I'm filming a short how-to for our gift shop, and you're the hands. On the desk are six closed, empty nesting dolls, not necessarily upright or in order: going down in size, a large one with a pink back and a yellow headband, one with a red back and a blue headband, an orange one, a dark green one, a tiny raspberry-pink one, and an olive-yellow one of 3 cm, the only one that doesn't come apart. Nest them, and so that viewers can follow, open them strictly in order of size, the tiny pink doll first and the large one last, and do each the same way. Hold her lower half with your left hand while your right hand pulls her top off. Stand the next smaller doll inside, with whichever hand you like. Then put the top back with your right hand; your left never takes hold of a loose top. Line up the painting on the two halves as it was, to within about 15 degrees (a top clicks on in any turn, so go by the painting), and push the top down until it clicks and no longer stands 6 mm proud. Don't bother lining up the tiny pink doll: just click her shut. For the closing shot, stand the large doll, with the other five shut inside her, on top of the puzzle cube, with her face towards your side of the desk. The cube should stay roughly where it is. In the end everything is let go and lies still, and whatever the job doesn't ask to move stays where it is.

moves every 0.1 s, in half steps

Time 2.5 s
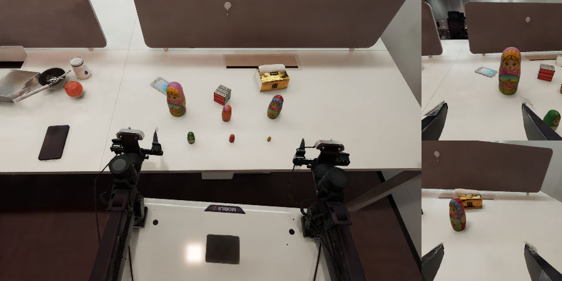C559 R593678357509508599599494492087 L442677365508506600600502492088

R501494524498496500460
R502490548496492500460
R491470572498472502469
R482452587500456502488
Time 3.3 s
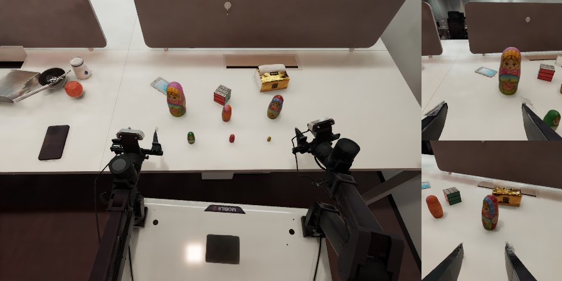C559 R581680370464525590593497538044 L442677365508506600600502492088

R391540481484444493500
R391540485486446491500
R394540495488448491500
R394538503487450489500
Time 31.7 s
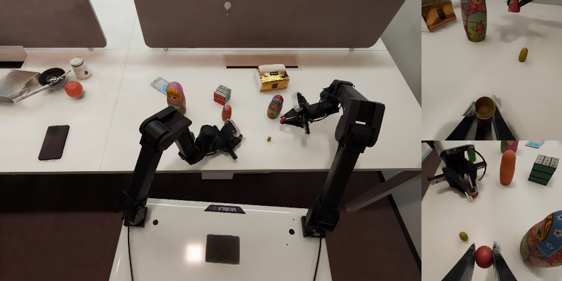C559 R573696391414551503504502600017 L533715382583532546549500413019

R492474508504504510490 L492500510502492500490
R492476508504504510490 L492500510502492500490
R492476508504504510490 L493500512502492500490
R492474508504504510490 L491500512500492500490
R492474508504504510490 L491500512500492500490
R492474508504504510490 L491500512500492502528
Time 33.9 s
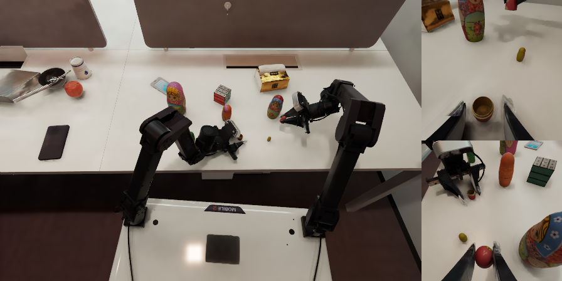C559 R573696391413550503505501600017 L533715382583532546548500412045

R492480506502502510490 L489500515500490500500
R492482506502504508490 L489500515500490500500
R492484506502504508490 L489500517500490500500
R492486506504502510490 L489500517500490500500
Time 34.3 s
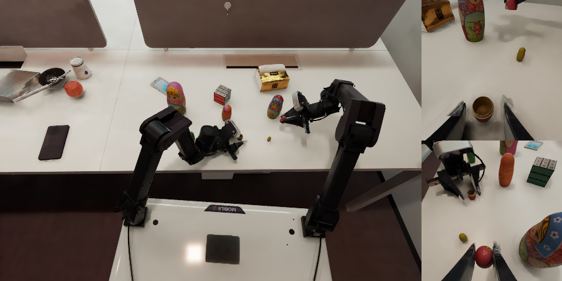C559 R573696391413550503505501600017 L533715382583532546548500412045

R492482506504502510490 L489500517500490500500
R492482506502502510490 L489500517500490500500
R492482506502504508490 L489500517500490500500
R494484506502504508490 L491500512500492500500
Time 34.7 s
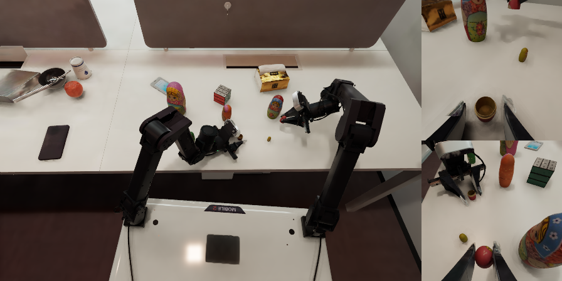C559 R573695391413550503504501600017 L533715382582532547549499413045

R492486506504502508490 L494500508
R492484506504502510490 L496500504
R492484506504502508490 L496500502
R492484506502504508490
R492484506502504508490
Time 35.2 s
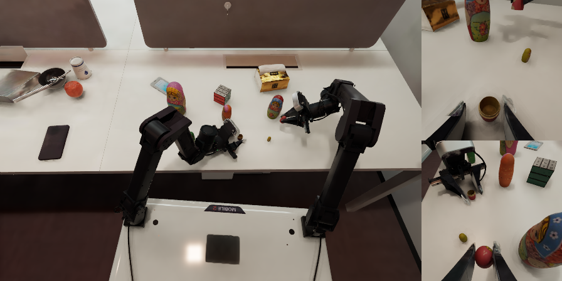C559 R573696391413550503505501600017 L533715383582532548551499414045

R492484506504502508490
R492482506504502510490
R492482506504502510490
R492482506502502510490
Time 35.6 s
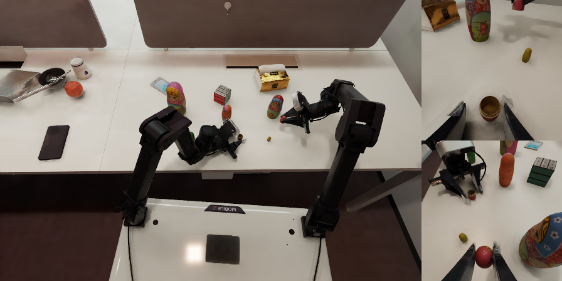C559 R573695391413550503505501600017 L532715383581532548551499414045

R492482506502502508490 L482490491
R492484506502504508490 L465480480
R492486506502504508490 L484462463502490500500
R492486506504502508490 L514444449504484500500
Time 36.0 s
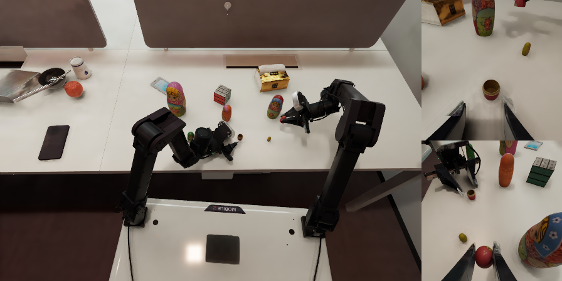C559 R573695391413550503505501600017 L528713378578535552556500417045

R492484506504502510490 L568448451504476498500
R492484504504502510490 L596466465502470498500
R492484504502502510490 L609480475500466500500
R492484506502502510490 L605488479498466502500
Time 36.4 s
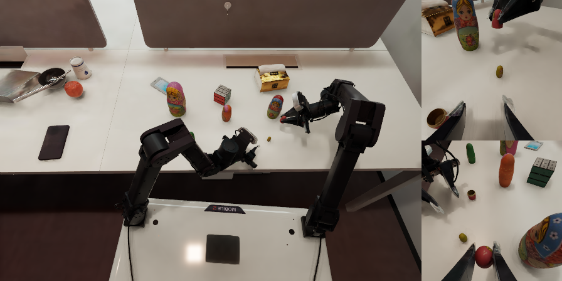C559 R573695391413550503504501600017 L546707370568535565568501427045

R492484506502504508490 L586498494498466502500
R492484506502504508490 L568506505498466500500
R494484506504504508490 L539514516500476500500
R492482506504502510490 L523512519500488500500
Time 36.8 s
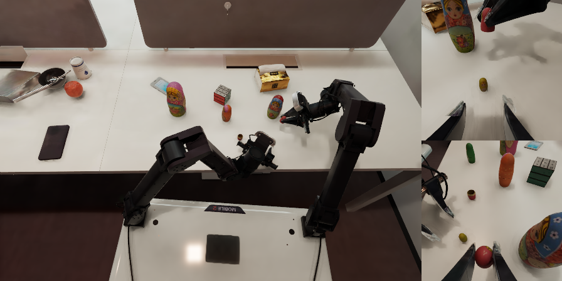C559 R573696391413550503505501600017 L557710371555537575580502440045

R492482506502502510490 L511502516
R492482506502502508490 L508492508
R492484506502504508490 L508488502
R494486506502504508490 L508488500
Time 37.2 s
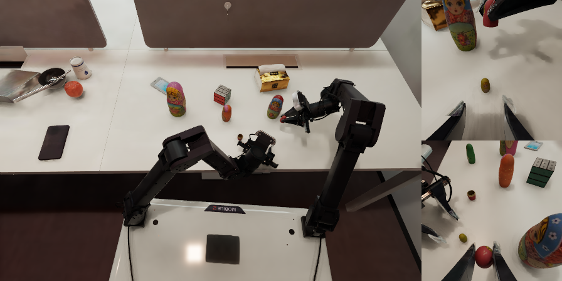C559 R573695391413550503505501600017 L557711372554537575581503441045

R492486506504502508490 L508488500
R492484504504502508490 L506490500
R492484504504502510490 L506490500
R494484506502502510490 L506490500
R492484506502502508490 L506492500
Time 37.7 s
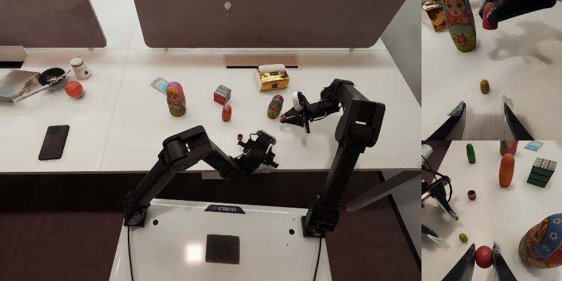C559 R573695391413550503504501600017 L558710372554537575581502441045

R492484506502504508490 L504494500
R492486506502504508490 L502494500
R492486506504504508490
R494484506504502508490
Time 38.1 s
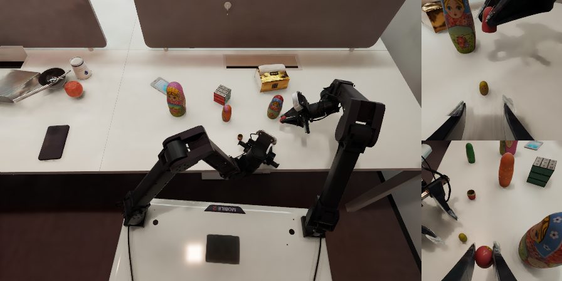C559 R573696391413550503505501600017 L558710372555537575580502441045

R492482506504502510490
R492482506502502510490
R492484506502504510490
R492484506502504508490
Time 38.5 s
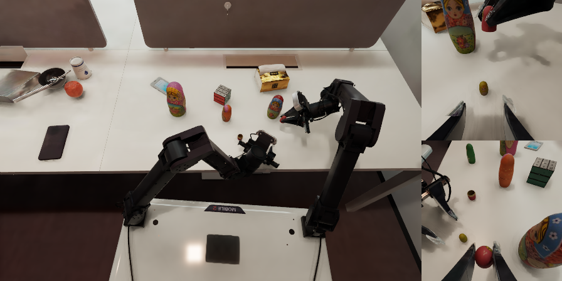C559 R573695391413550503504501600017 L558710372555536575580502441045

R494484506504502508490
R494484506504502508490
R492484504502502508490
R494484504502502508490
R494484506502502508490
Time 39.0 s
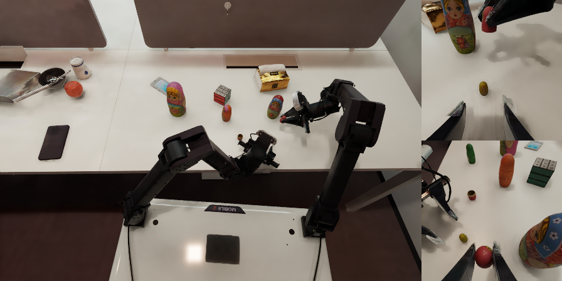C559 R573695391413550503505502600017 L558710372555536575580502441045

R494484506504504508490
R494486506504504508490
R494486506504502508490
R494482506502502508490
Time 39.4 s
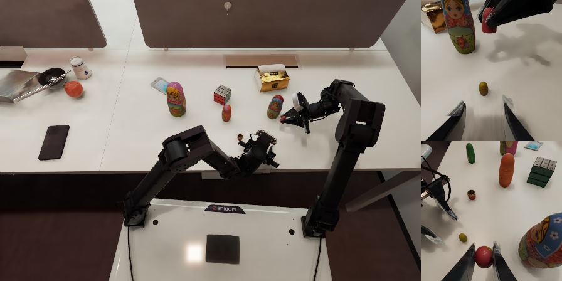C559 R573695391413550503504501600017 L558710372555536575581502441045

R494482506502502508490
R494486506502504508490
R492486506502504508490
R492486506504502508490
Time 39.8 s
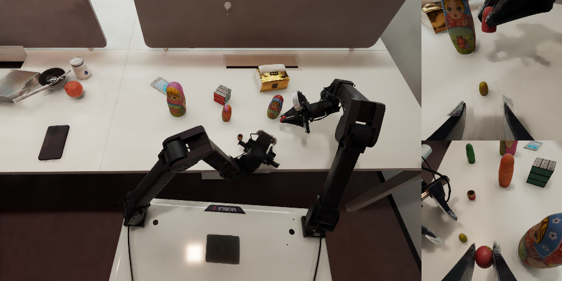C559 R573695391413550503505501600017 L558710372555536575581502441045

R492484504504502508490
R492484504502502508490
R492484504502502508490 L504504508500500500491
R494484504502502508490 L509506514500500500491
R494484506504502508490 L515512527500500500494
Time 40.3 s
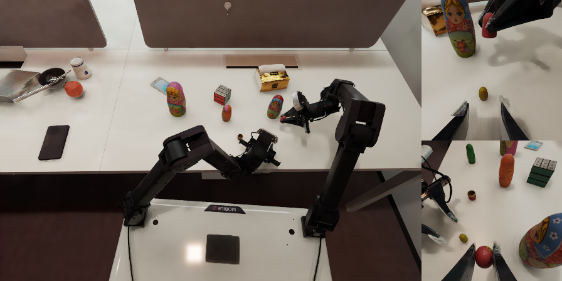C559 R573695391413550503505502600017 L559709373555535576581501441037

R494484506504502508490 L518522535
R494486506504504508490 L520522535
R494486506504504508490 L520520531
R494484506502502508490 L515518521
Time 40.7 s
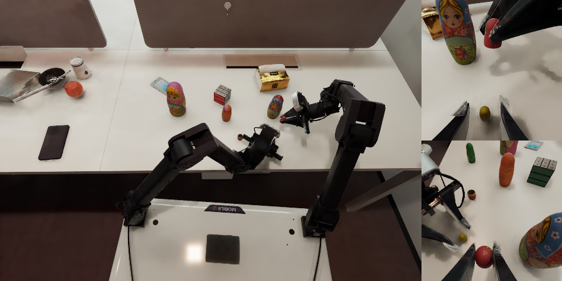C559 R573696391413550503504501600017 L563710381555534577581501442037

R494482506502502508490 L511518514
R494482506502502508490 L506518506
R494486506502504508490 L502516500
R494488506502504508490 L500514498
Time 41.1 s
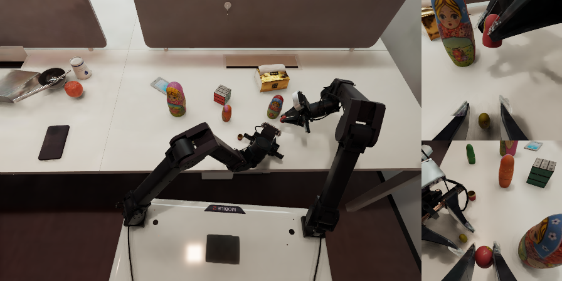C559 R573695391413550503504501600017 L564711382555534576581501441037

R494488506504502508490 L500514500
R492486504502502508490 L500514500
R492486504502502508490 L500514498
R492486504502502508490 L500514498
R494486506502502508490 L500514500
R494486504502504508490 L500514498
R492486504502504508490 L500514500
R492486506502502508490 L500514498
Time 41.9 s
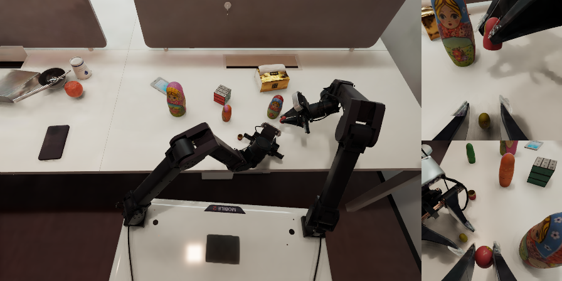C559 R573696391413550503505502600017 L564711382555534576581501441037

R494482506504502508490 L500514498
R494482506504502508490 L500514500
R492486504502502508490 L500514498
R492486504502502508490 L500514498
R494486504502502508490 L500516498
R492486504502502508490 L500520498
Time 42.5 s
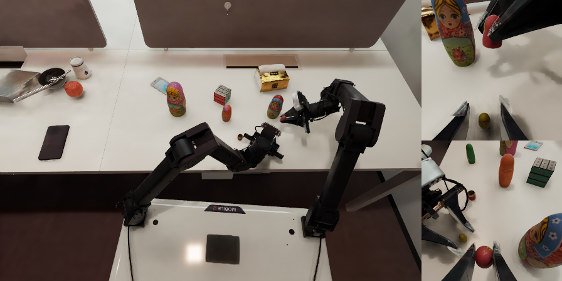C559 R573695391413550503505501600017 L564711382555534576581501441037

R492486506502502508490 L500520498
R494486506502504508490 L500520498
R494486506502502508490 L500514498
R494486506504502508490 L500512498
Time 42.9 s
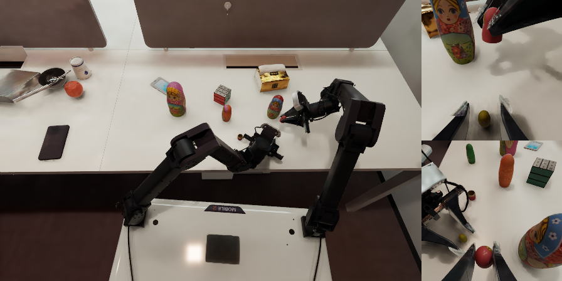C559 R573695391413550503505501600017 L564712382555535576581502441037

R494486504504502508490 L500512498
R494486504502504508490 L500512498
R494486506502504508490 L500512498
R494484506504502508490 L500512498
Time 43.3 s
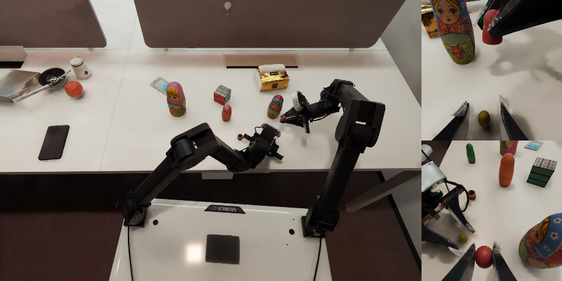C559 R573695391413550503505501600017 L564712382555535576581501441037

R494484506504502508490 L500512498
R494484506504502508490 L500510500
R494484506502504508490 L500506500
R494484506502504508490 L498504500
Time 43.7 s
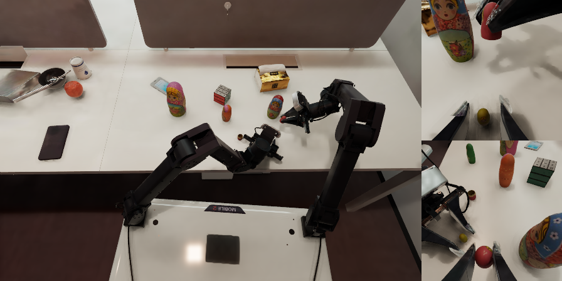C559 R573695391413550503504501600017 L564713381555536576581502441037

R494484506504502508490
R494484506504502508490
R494484506504502508490
R494484506502502508490
R494484506502504508490 L500500502500500500470
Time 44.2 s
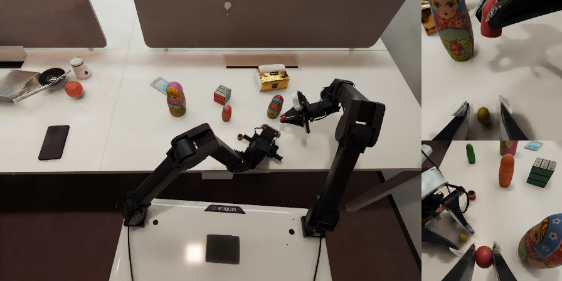C559 R573695391413550503504501600017 L564713381555536575581502441031

R494486506502504508490 L500500502500500500470
R494486506504502508490 L500500500500500500482
R494484506504502508490 L500500500500500500495
R494484504502502508490 L500500500500500500495
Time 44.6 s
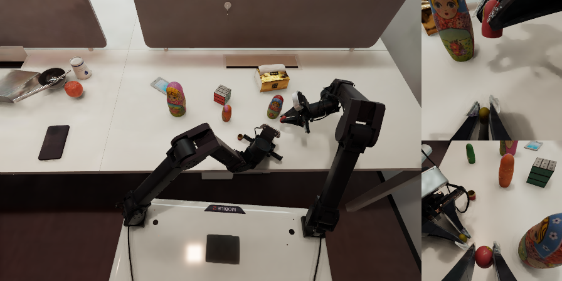C559 R573695391413550503504501600017 L564713382555536576581502441013

R494484504502504508490 L502500500500500500495
R494484506502504508490
R494486506504502508490
R494484506504502508490
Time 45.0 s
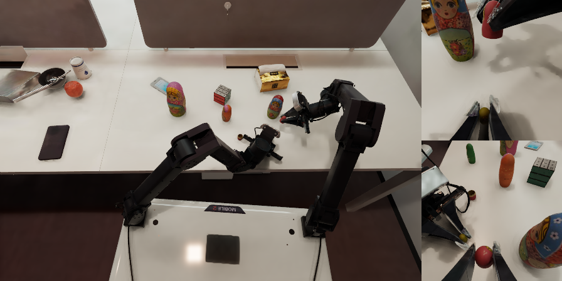C559 R573695391413550503505501600017 L564713382555536576581502441012

R494484506504502508490
R494484506502504508490
R494484506502504508490
R494484506504502508490
R494484506504502508490
R494484506504502508490
R494484506502504508490
R494484506502504508490
R494484506504502508490
R494484506504502508490
R494484506502502508490 L498472500500504500490
R494484506502504508490 L496446500500506500490
R494484506502504508490 L454432502500520498490
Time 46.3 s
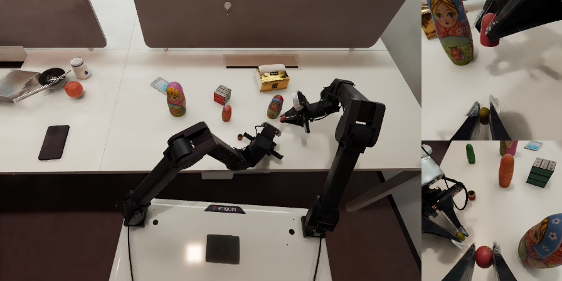C559 R573695391413550503505501600017 L563709381558537573578501438012

R494486506504502508490 L412434506502534498490
R494484506504502508490 L383458514502538498490
R494484504502502508490 L380470512504538498490
R494484506502502508490 L406490500504538496490
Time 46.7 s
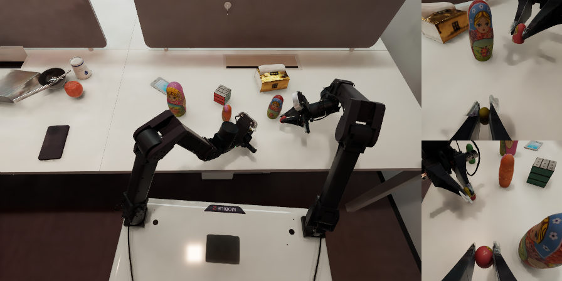C559 R573695391413550503505501600017 L543703383569538561566500425012

R494484506502502508490 L430500497504538496490
R494486506504504508490 L466512494504528496490
R494488504502504508490 L490516494504516498490
R494488506502502508490 L504508494504508498490
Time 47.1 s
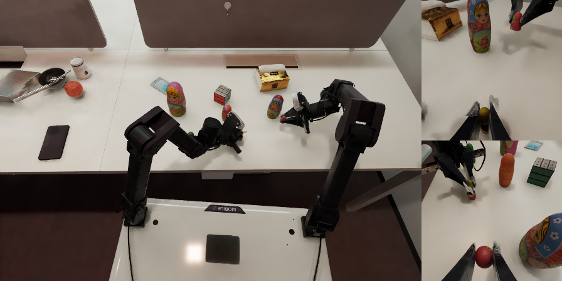C559 R573695391413550503504501600017 L534706383579537549553500415012

R494484506504502508490 L500504496
R494484506504502508490
R492486504502504508490
R494486504502504508490
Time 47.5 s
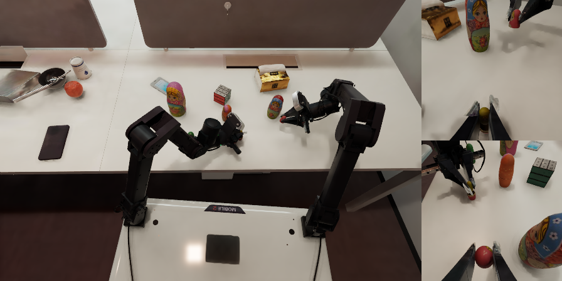C559 R573695391413550503504501600017 L534706383579537549552500415012

R494484506502502508490
R494482506504502508490
R494484506504502508490
R494486504502502508490
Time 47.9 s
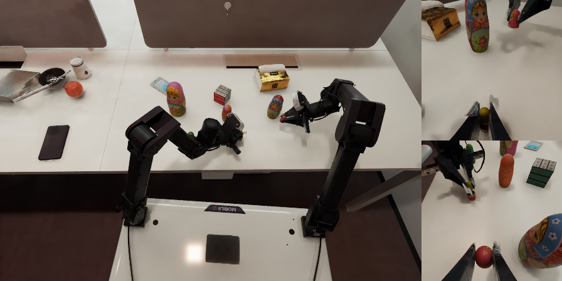C559 R573695391413550503505501600017 L534706383580536548552500415012

R494486506502504508490
R494486506502504508490
R494486506504502508490
R494486504504502508490
R494486504502502508490
R494486504502504508490 L500506500
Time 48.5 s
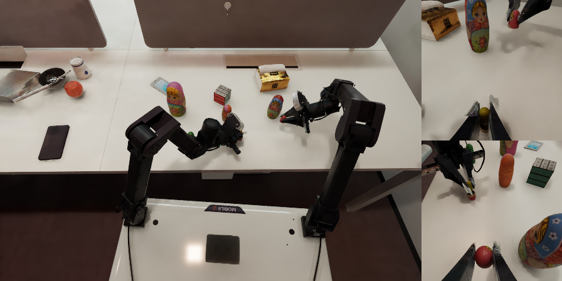C559 R573695391413550503504501600017 L534706383580536548552500414012

R494486506502504508490 L500510500
R494484506504502508490 L500520500
R494482506504502508490 L500524500
R494484506502502508490 L500520500
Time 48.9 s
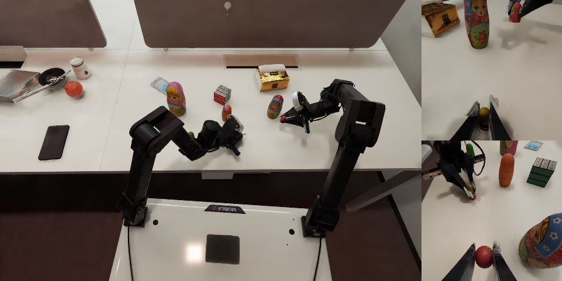C559 R573695391413550503504501600017 L534709383580536548552500414012

R494484506502504508490 L500512500
R494484506502504508490 L500506500
R494486506504502508490 L500504500
R494484506504502508490
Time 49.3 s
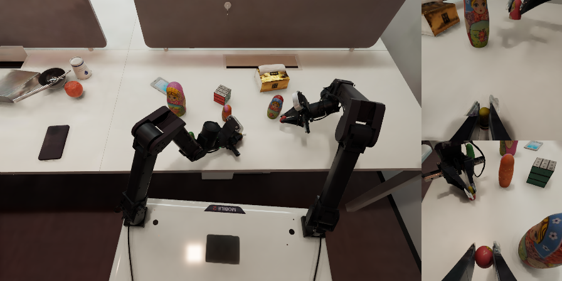C559 R573695391413550503505501600017 L534710383580536549552500414012

R494484506502502508490
R494486504502502508490
R494486504502504508490
R494488504502504508490
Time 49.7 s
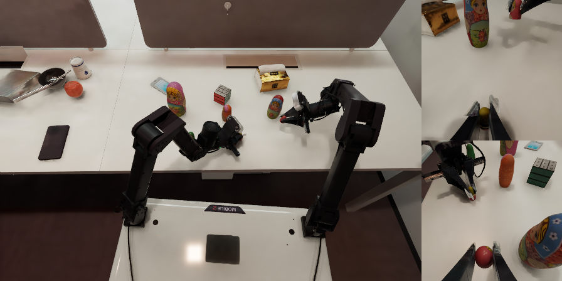C559 R573695391413550503504501600017 L534710383580535549552500414012

R494486506504502508490
R494484506504502508490
R494484506504502508490
R494484506502504508490
R494484506502504508490
R494484506504502508490
R474476501504504508490 L500502500498500500524
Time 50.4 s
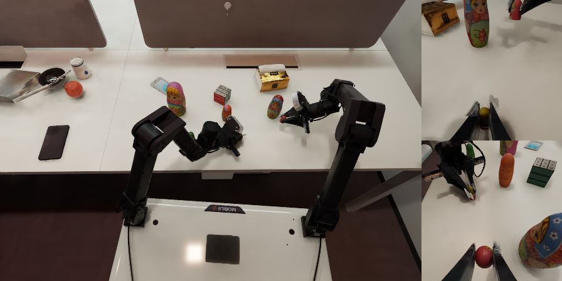C559 R573695391413550503505501600017 L534710383580535549552500414012

R456468498504506506490 L500502500498500500524
R420460492504506506490 L481496489498500500518
R393460489504506508490 L461486478
R381472488502508508490 L447464471
